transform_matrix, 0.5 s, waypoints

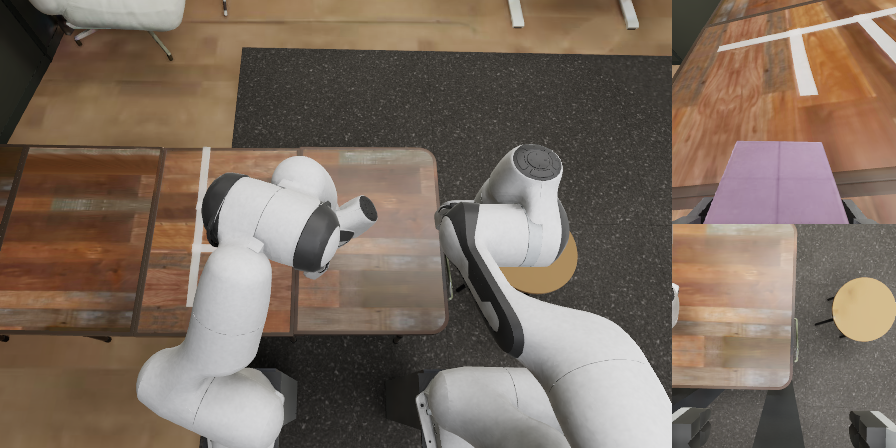R 325 -251 444, 0 -1 -100, 2 -100 1, 78. L 392 125 67, -14 59 -80, 98 -5 -21, 49. Camera 0 50 1314, 36 -1 -93, 1 -100 1
right matrix: 1.000 0.018 -0.001 0.325 0.018 -1.000 -0.010 -0.251 -0.002 0.010 -1.000 0.444; gripper: 0.078
left matrix: 0.169 0.975 -0.141 0.392 0.806 -0.055 0.590 0.125 0.568 -0.213 -0.795 0.067; gripper: 0.049

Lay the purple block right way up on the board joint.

left matrix: 0.062 0.998 -0.032 0.412 0.610 -0.013 0.793 0.144 0.790 -0.069 -0.609 0.049; gripper: 0.006
